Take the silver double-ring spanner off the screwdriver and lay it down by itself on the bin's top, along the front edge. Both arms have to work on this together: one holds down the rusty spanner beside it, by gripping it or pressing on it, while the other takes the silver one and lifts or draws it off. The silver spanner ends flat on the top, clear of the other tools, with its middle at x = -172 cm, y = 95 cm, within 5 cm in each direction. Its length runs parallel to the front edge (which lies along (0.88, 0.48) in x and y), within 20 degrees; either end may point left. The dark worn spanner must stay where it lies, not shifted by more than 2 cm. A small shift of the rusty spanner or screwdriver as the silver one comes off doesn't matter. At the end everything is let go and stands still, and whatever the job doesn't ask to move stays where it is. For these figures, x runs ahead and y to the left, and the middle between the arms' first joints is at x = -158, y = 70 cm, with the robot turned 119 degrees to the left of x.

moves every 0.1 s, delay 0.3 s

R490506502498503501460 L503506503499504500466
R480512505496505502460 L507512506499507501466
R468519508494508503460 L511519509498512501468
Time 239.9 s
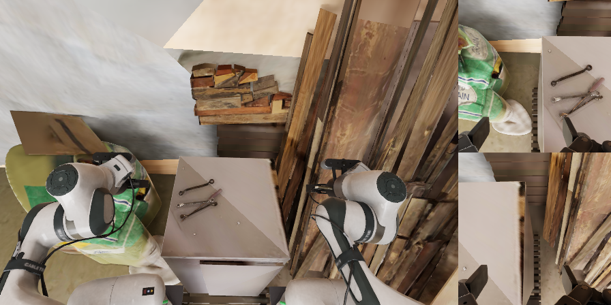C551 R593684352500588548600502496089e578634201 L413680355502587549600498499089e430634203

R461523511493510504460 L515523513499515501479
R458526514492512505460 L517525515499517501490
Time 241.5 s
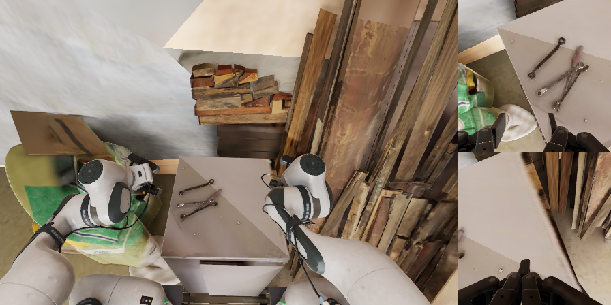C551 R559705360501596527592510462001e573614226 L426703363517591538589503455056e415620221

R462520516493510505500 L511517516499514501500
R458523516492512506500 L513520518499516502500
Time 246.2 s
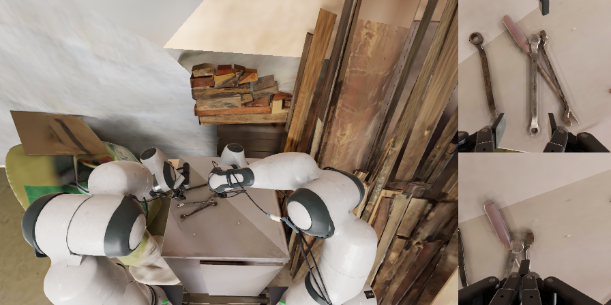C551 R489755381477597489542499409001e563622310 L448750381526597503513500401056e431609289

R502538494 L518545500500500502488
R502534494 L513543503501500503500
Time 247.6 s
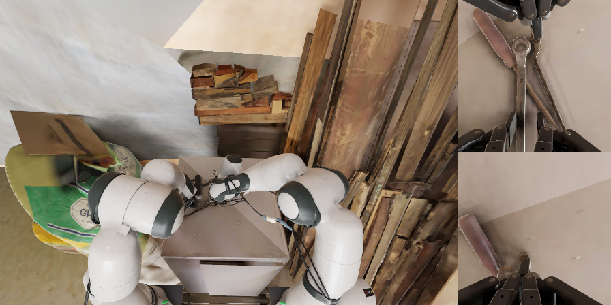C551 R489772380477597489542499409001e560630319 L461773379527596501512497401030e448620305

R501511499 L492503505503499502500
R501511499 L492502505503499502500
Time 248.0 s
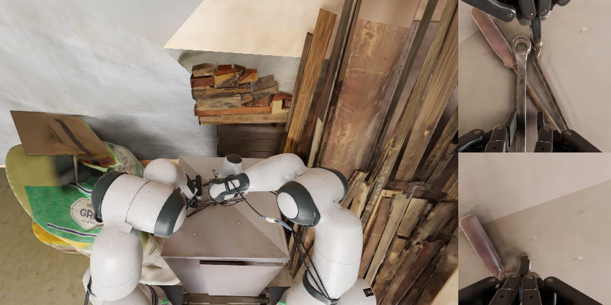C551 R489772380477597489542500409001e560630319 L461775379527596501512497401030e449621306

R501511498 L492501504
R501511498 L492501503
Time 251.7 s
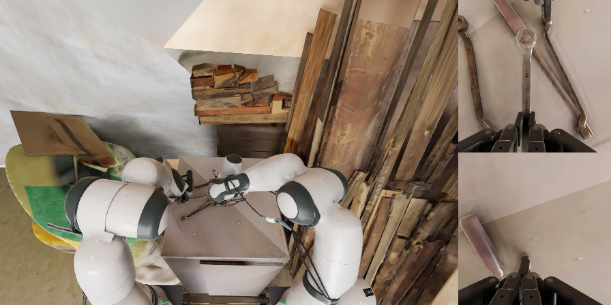C551 R489772380477597489542500409001e560630319 L448765382523597505513502401011e440615300

R501511498 L506498497
R501511498 L506497498
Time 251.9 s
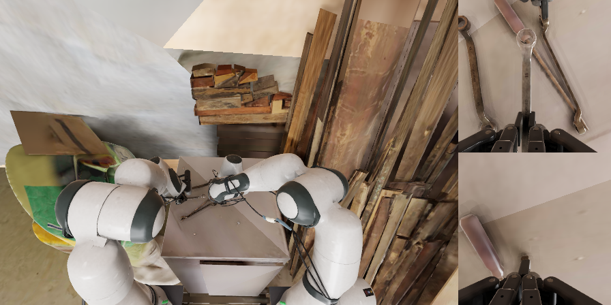C551 R489772380477597489542500409001e560630319 L447763380524597505513502401011e438614298

R501511498 L505497499
R501511498 L504497501
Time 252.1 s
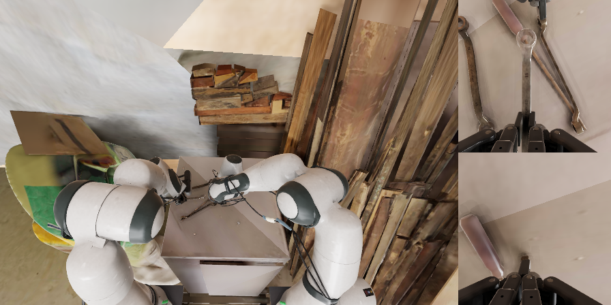C551 R489772380477597489542500409001e560630319 L448763380524597504513501401011e438613298

R501511498 L502498501
R501511498 L501499502
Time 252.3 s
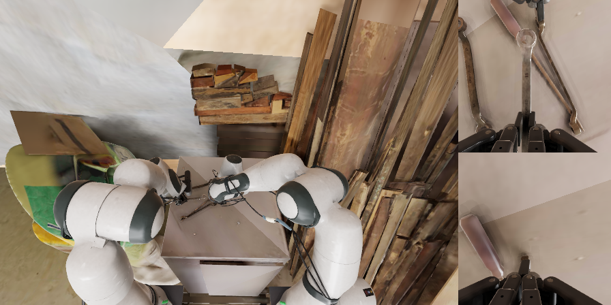C551 R489772380477597489542500409001e560630319 L448763379525597503513500401011e438613298

R501511498 L501500502
R501511498
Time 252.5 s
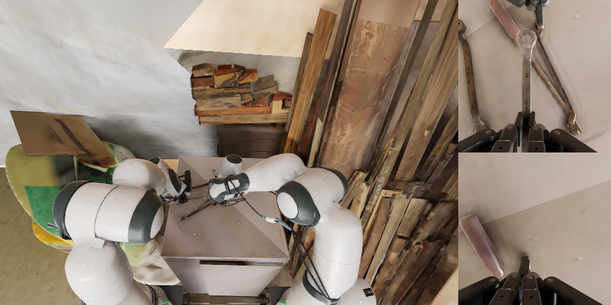C551 R489772380477597489542500409001e560630319 L449762379526597503513500401011e438613297

R501511498
R501511498
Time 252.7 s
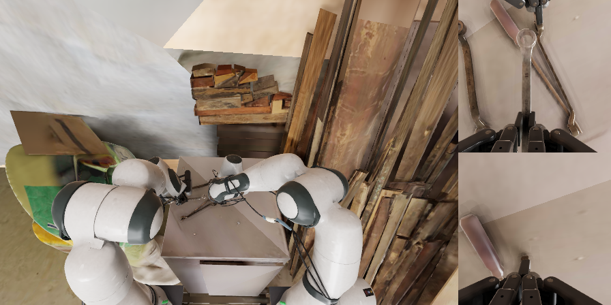C551 R489772380477597489542500409001e560630319 L449762379526597503513499401011e438613297

R501511498
R501511498
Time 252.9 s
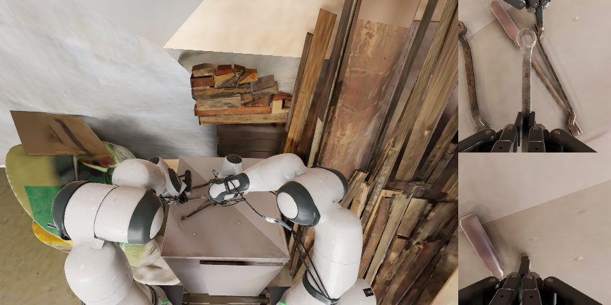C551 R489772380477597489542500409001e560630319 L449762379526597503513500401011e438613297

R501511498
R502501498 L507500492500501501490
R502490497 L516498484500503502490
R506478496 L526497475500504502490
R509466494 L532495468501504502490
R513455490 L535493464502503502490
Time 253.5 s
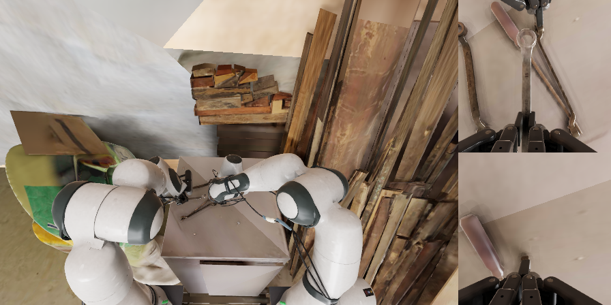C551 R489772380477597489542500409001e560630319 L450762379526597503513499401011e438613297

R513460487 L525493472503502502490
R518460482498499500540 L525493472503502502490
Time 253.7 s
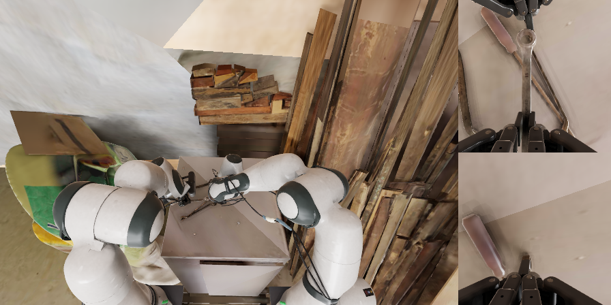C551 R489770381477597490542501409001e560629318 L456762375525597500510497401011e439612295

R523461477497498501540 L526493471503502502490
R527459475497498501540 L531494468503503502490
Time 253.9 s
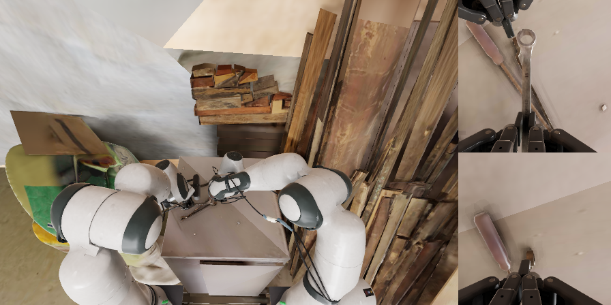C551 R489766382477597491541501409001e561627316 L460762371524597499509497400011e438612293

R524467477497498501540 L525495475503502501490
R526467476498498500540 L526495474503502501490
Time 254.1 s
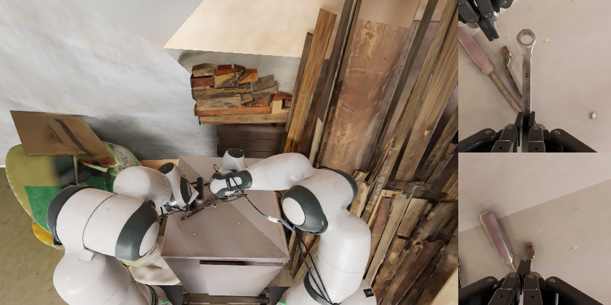C551 R491761382477597491541501409008e562624313 L463761367523597499508497400011e438611291

R527468473498498500540 L527496474503502501490
R530466471498498501540 L531497471504503502490
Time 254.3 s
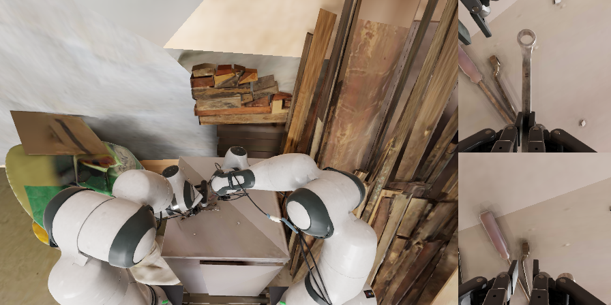C551 R493756380477597491541501409027e563621309 L468761363523597498506497400011e437610289

R526471474498498501540 L525497476504502501490
R525475475499498501531 L526498475504502501490
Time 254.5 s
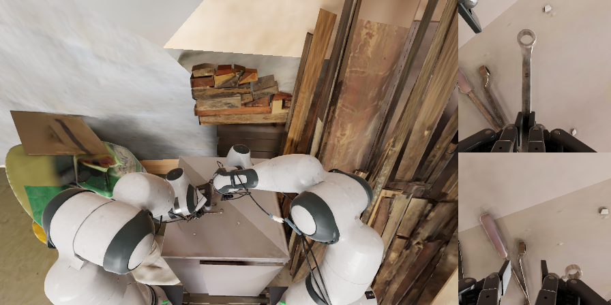C551 R496753379477597490541501409045e565618305 L472761359522597498505497400011e437609287

R522479476499498500522 L527499475503502501490
R521482476498498501513 L531500472503503502490
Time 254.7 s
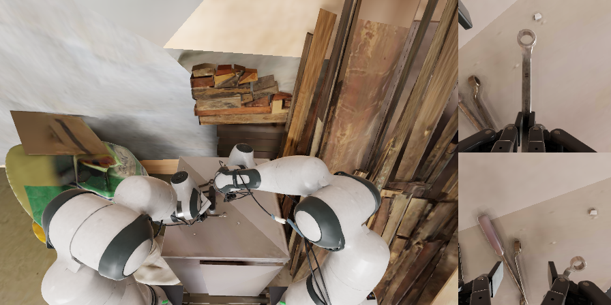C551 R499749377477597490541500409063e566616301 L477761355522598498504497400011e437609286

R517486479 L524500478503503502490
R513490482 L525505478504503501490
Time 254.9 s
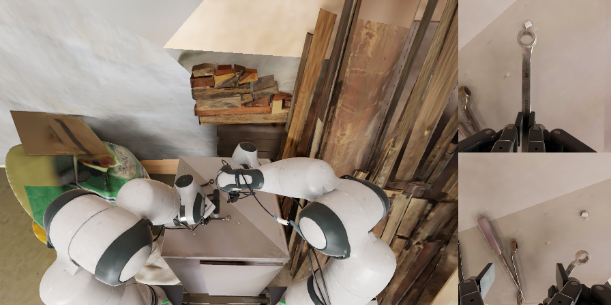C551 R502745376477597491541501409081e566614297 L481761352521598498503497400011e438609284

R509493485 L525509478504502501490
R506495486 L528514476504502501490
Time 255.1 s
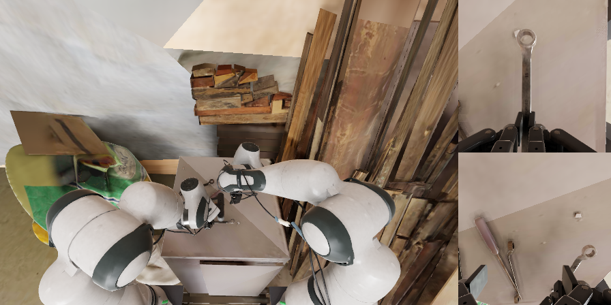C551 R504743374477597490541501409089e567612294 L486761347520598497502496400011e439609283

R505496487 L522514481503501501490
R504496487 L516521487503501501490
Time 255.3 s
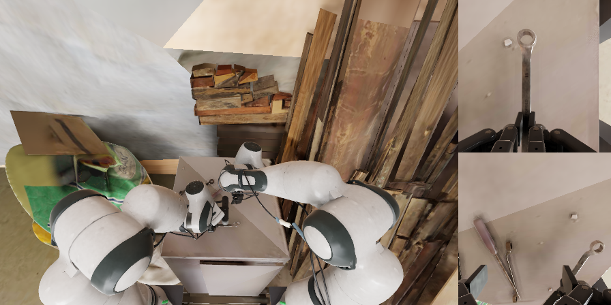C551 R505742374477597491541501409089e567611292 L490762344520598497500497400011e440609283

R504496489 L510524493503500501490
R503496493 L508526497503500501490
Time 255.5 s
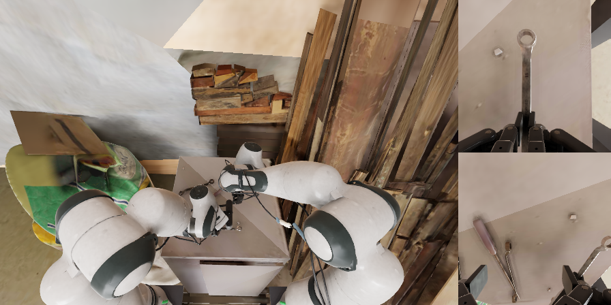C551 R505742373477597490541500409089e567611292 L496763339520598497498497400011e443609282

R502497496 L507525499503501501490
L505519503503502501490
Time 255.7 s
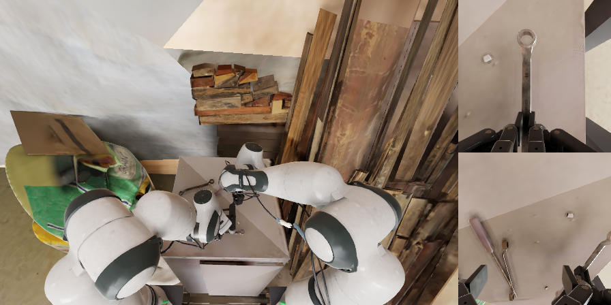C551 R506742371477597489542500409089e567611291 L497765337520598497499497400011e445610282

L502516505503502501490
R499501501 L499514507503502501490
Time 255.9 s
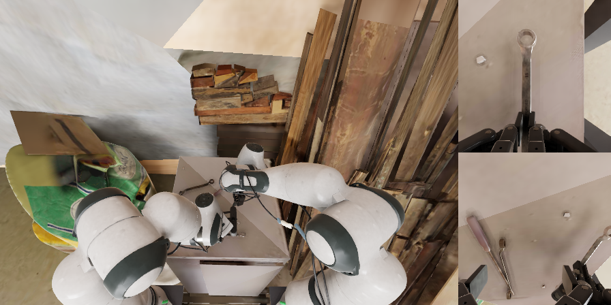C551 R506741370476596488542499409089e568610290 L499768335519598497500497400011e448611284

R499502502 L498514507504501500490
R499502502 L498514507504501500490
